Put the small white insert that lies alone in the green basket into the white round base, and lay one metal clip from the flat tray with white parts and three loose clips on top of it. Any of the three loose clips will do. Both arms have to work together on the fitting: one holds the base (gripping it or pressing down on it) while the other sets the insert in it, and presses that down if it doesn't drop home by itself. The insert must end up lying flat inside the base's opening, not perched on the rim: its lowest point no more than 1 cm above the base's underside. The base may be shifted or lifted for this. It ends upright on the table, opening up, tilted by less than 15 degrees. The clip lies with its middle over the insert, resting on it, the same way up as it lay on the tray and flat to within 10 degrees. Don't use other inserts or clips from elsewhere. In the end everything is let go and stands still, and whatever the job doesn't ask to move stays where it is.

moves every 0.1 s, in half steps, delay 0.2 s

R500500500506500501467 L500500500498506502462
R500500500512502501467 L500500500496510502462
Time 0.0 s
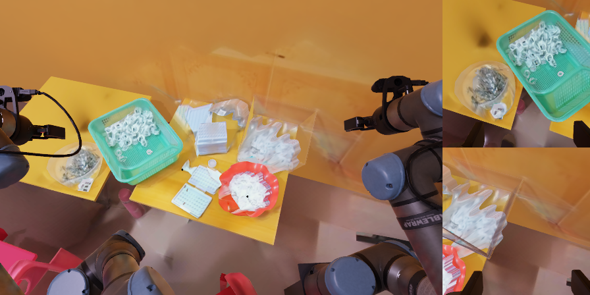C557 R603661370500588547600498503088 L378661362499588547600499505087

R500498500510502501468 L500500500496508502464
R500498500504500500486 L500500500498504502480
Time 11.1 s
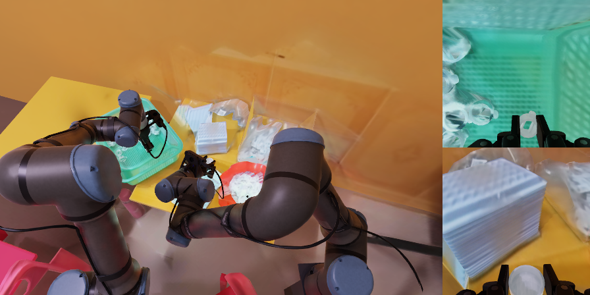C557 R486754397543554572586500449038 L420755412500600500561500421019

R347504391500438500490
R357498384502438498490
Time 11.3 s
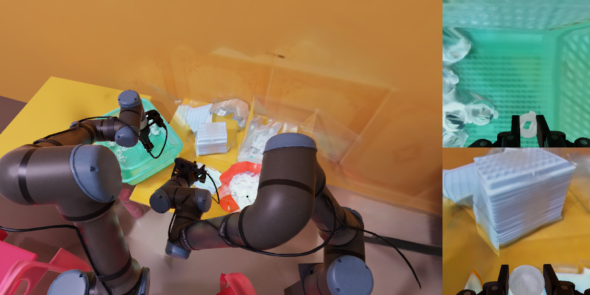C557 R474755390531555578593500463038 L420755412500600500561500421019

R379494389504446498490
R409492406504456496490
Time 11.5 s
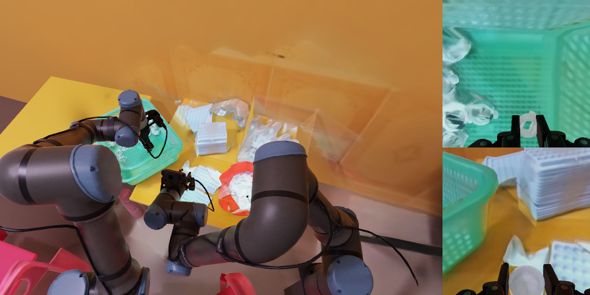C557 R459755380514555582598501482038 L420755412500600500561500421019

R444496436502472498490
R479500472502488498490
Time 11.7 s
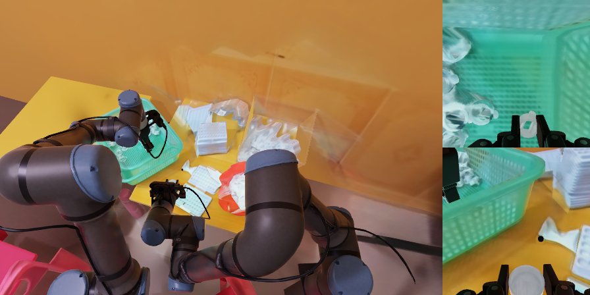C557 R446753367497554584600501503038 L420755412500600500561500421019

R497504494
R504506500
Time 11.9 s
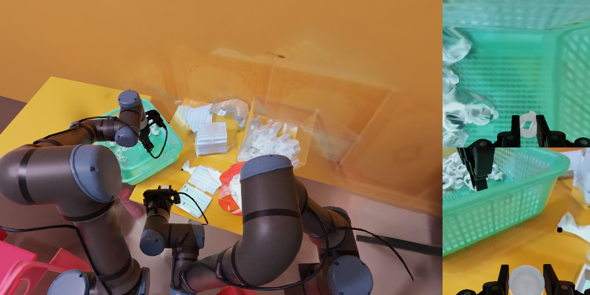C557 R444753364493553584600501508038 L420755412500600500561500421019

R502506500
R502504500
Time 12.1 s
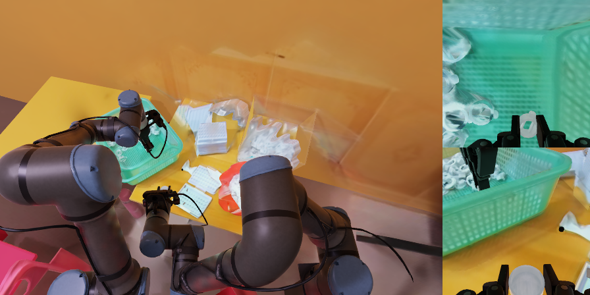C557 R443753364493553585600501508038 L420755412500600500561500421019

R502504500
hold
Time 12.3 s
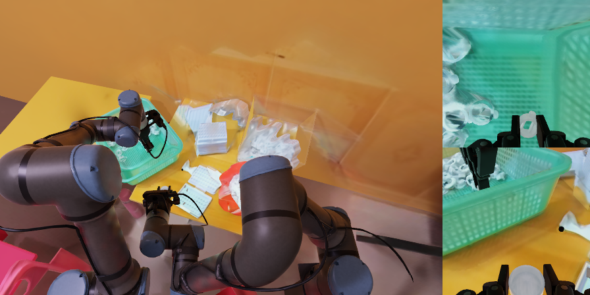C557 R443753364493553585600500508038 L420755412500600500561500421019

hold
hold
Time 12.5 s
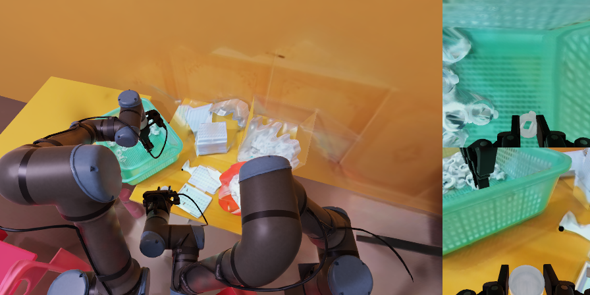C557 R444753364493553585600500508038 L420755412500600500561500421019

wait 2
L505484486500506500490
L523446456500518500490
L542400408498532500490
L554370371496544500490
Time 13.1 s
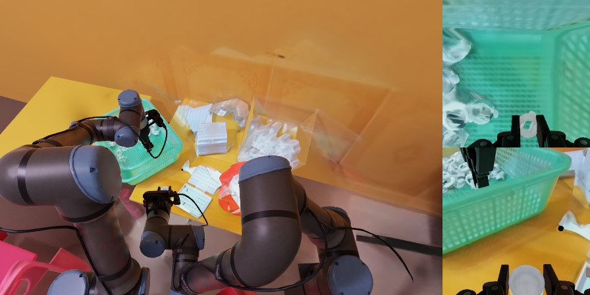C557 R444754364493553585600500508038 L420753411500600500559500420019

L554370353494548499490
L545394364496542498490
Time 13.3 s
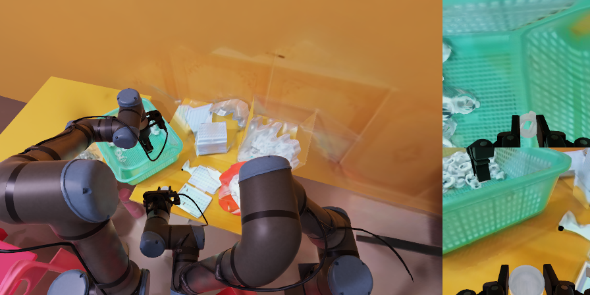C557 R444754364493553585600500508038 L424743402500600499550499414019

L528434402496528498490
L513472453498512500490
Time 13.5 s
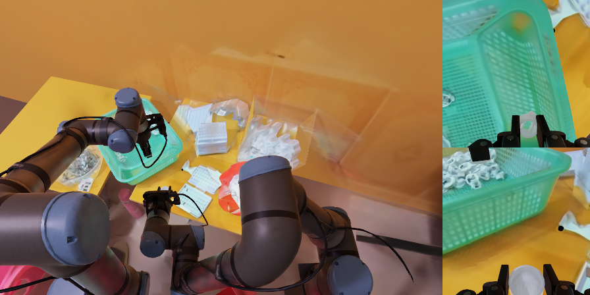C557 R444754364493553585600500508038 L429731388500600498536498407019

L503496486
L500504498
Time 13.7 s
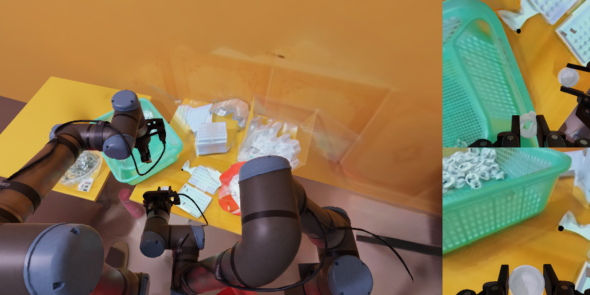C557 R444754364493553585600500508038 L432725380501600497529497404019

L498504498
L500504498
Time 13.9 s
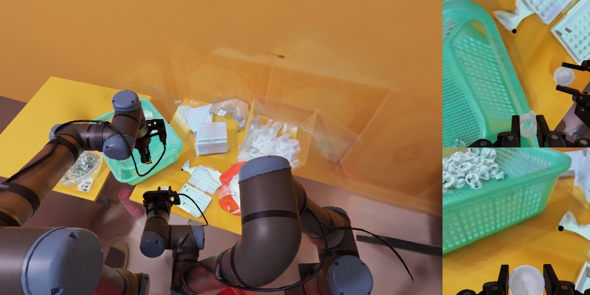C557 R444754364493553585600500508038 L432725380501600497528497404019

hold
hold
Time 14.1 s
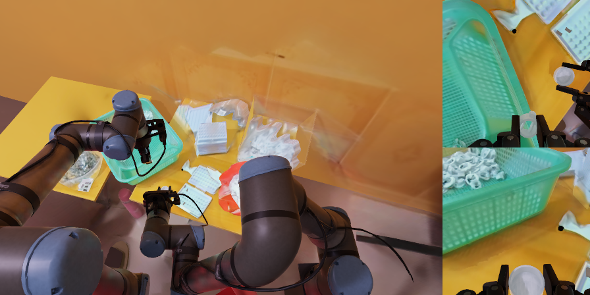C557 R444754364493553585600500508038 L432725380501600497528497404019

hold
L508522481500508500490
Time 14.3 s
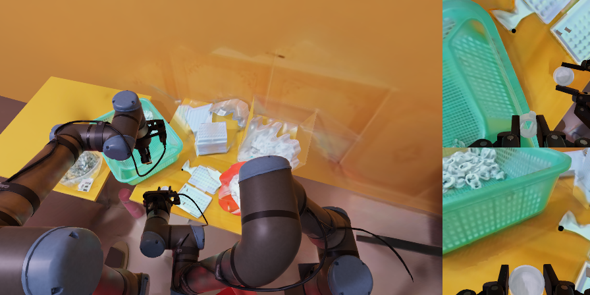C557 R444754364493553585600500508038 L432725379500600497528497404019

L527570434498524498490
L542608390496538498490
L539598394496534498490
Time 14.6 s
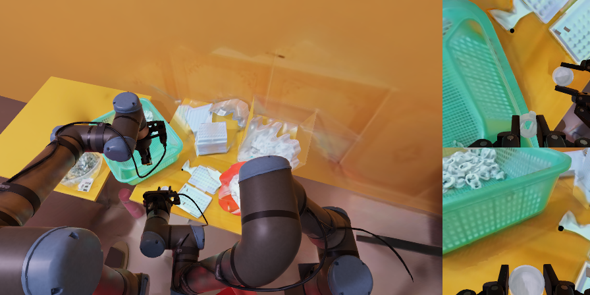C557 R444754364493553585600500508038 L433728377500600496525496403019

L520550442498518500490
L506512485
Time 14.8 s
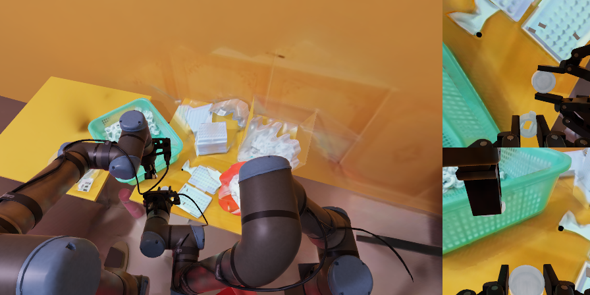C557 R444754364493553585600500508038 L437738367501600495513495401019

hold
hold
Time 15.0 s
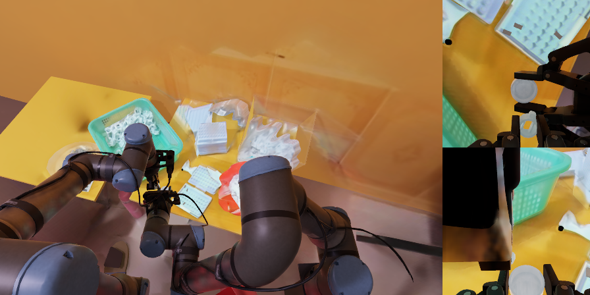C557 R444754364493553585600500508038 L438742362500600494509494401019

hold
L512502503
L524506505
L528510505
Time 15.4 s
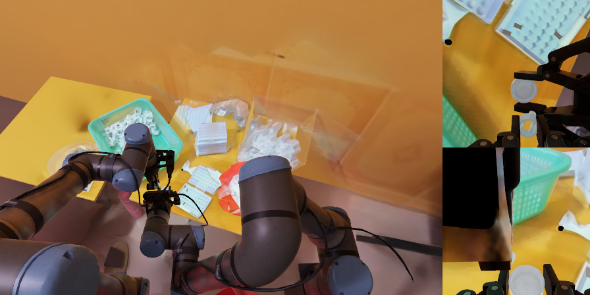C557 R444754364493553585600500508038 L438742362500600494508494401019

L522518504
L516524504
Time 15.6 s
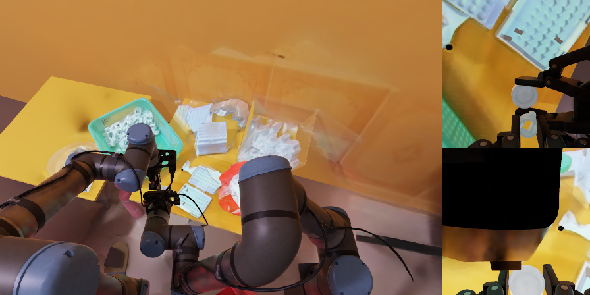C557 R444754364493553585600500508038 L441743362500600494508494401019

L514526503
L508528499
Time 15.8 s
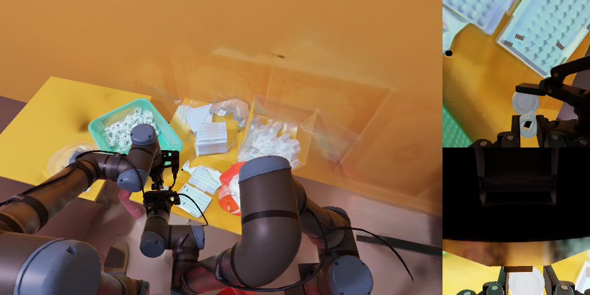C557 R444754364493553585600500508038 L443744363500600495508494401019

L502532498
L500524496
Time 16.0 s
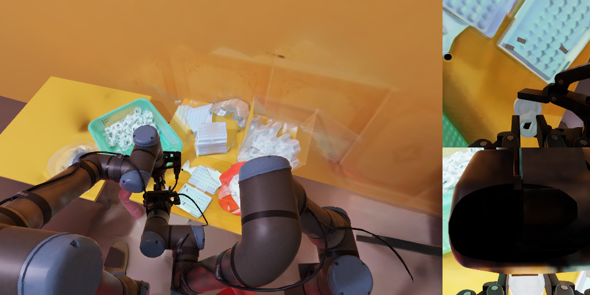C557 R444754364493553585600500508038 L444747363500600495508495400019

L500520498
L500516498
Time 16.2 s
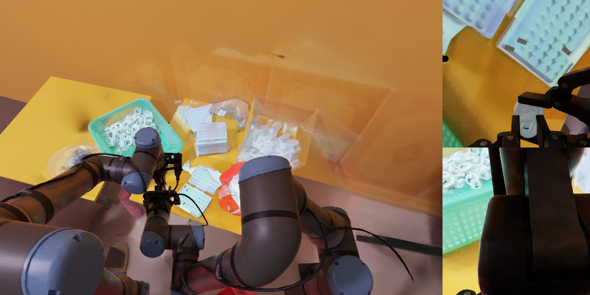C557 R444754364493553585600500508038 L444750363500600495508495401019

L500516498
L500512498
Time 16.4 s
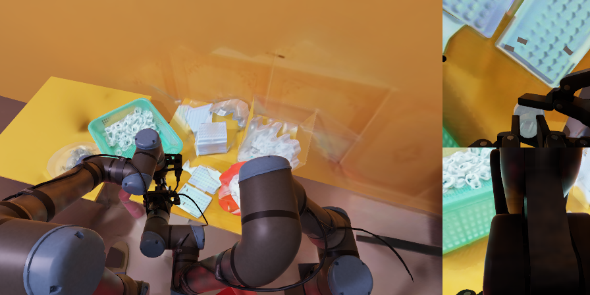C557 R444754364493553585600500508038 L444750363500600495508495401019

L500506498
L500504498
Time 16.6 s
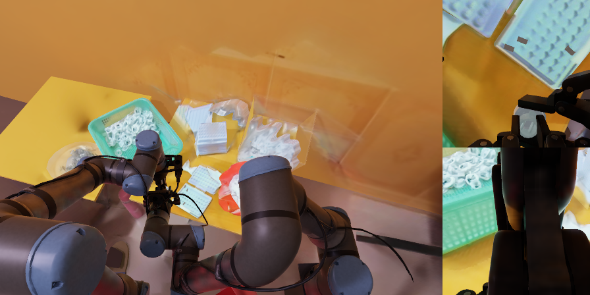C557 R444754364493553585600500508038 L444752363500600495508495401019

L500502498500500500514
L500502498500500500509
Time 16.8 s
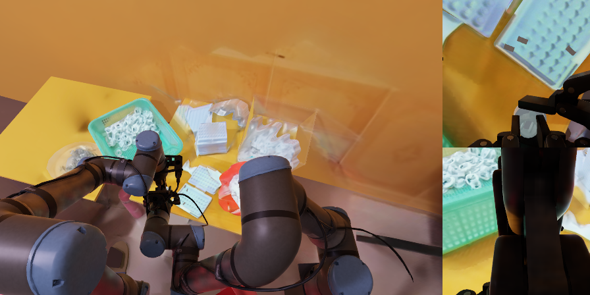C557 R444754364493553585600500508038 L444752363500600495508495401019

L500502498500500500509
hold
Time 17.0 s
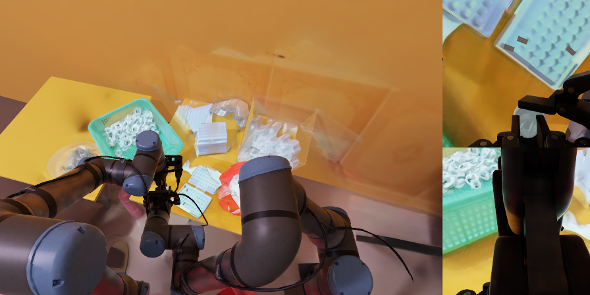C557 R444754364493553585600500508038 L444752363500600495508495401023

L500488500
L500476500
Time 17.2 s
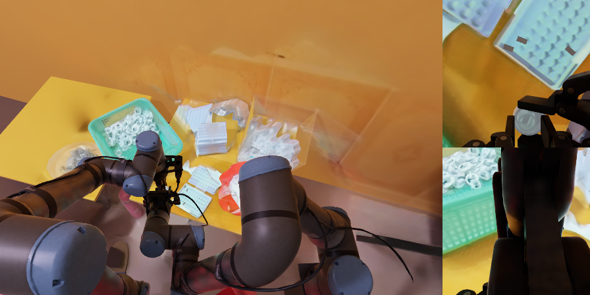C557 R444754364493553585600500508038 L444752363500600495508495401029

L500474502
L498476504502500500495
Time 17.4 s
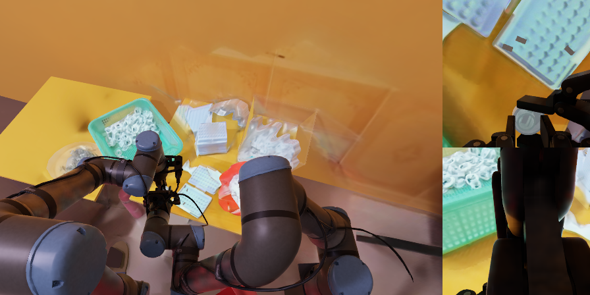C557 R444754364493553585600500508038 L444751363500600494508494401028

L494474503500500500495
L492474503500500500495
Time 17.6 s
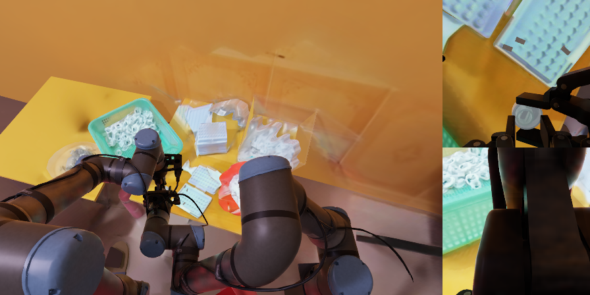C557 R444754364493553585600500508038 L444749363500600494508494401028

L490472503
L490472503
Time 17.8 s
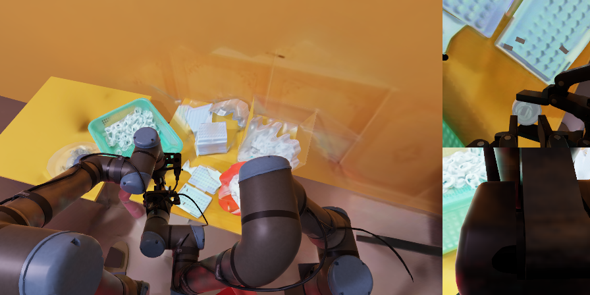C557 R444754364493553585600500508038 L443747363500600494508494401023

L492476503
L496488502
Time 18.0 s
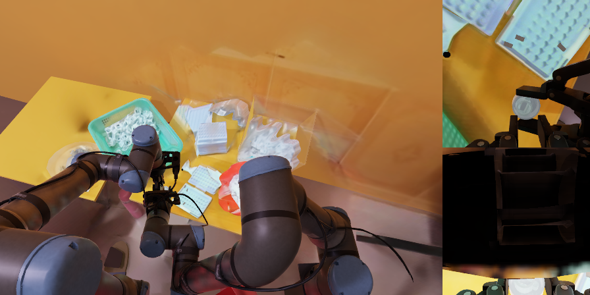C557 R444754364493553585600500508038 L442745363500600494508494401023

hold
hold
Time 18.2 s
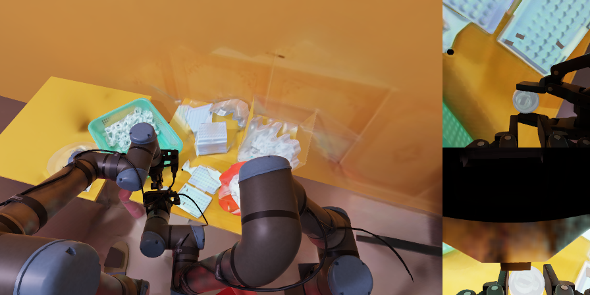C557 R444754364493553585600500508038 L442743363500600494508494401023

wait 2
R500508496
R501516494
R501516494
R500514498
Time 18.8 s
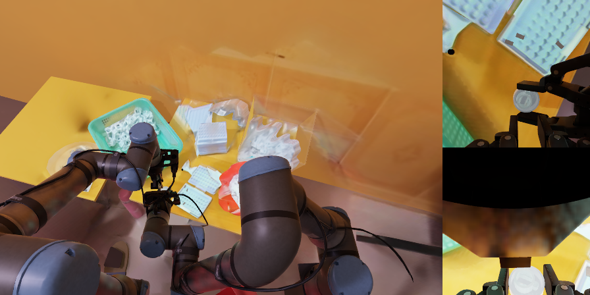C557 R444754364493553585600500508038 L442742363500600494508494401023

R500514498
R500512500
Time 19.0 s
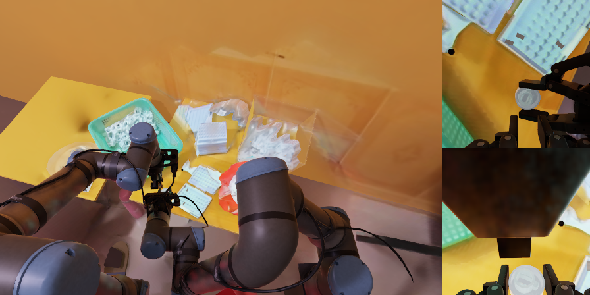C557 R444756363493553585600500508038 L442742363500600494508494401023

R500510500
R500510500
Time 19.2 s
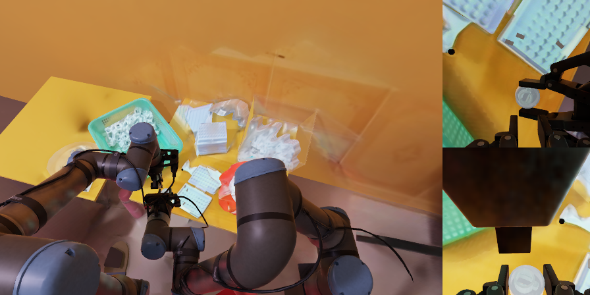C557 R444757363493553585600500508038 L442742363500600494508494401023

R500508500
R500506500
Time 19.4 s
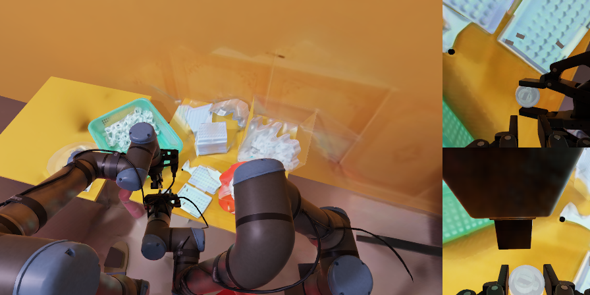C557 R444758363493553585600500508038 L442742363500600494508494401023

hold
hold
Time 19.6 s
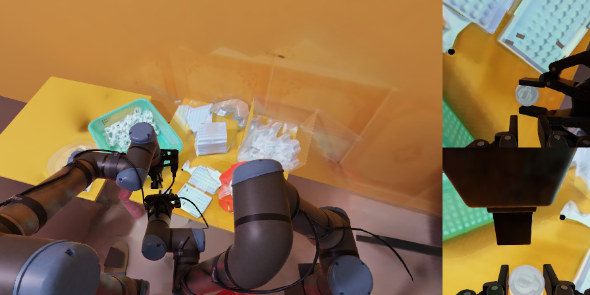C557 R444759363493553585600500508038 L442742363500600494508494401023

R500502500500500500517
R500500500500500500517
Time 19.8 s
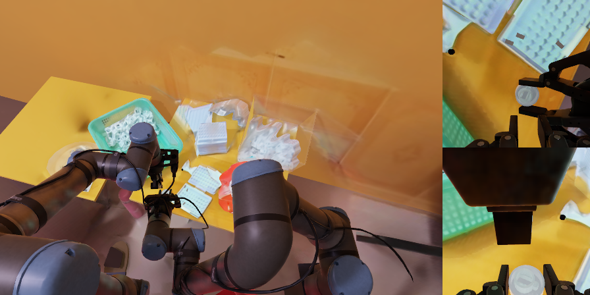C557 R444759363493553585600500508038 L442742363500600494508494401023

R500500500500500500517
R500500500500500500510
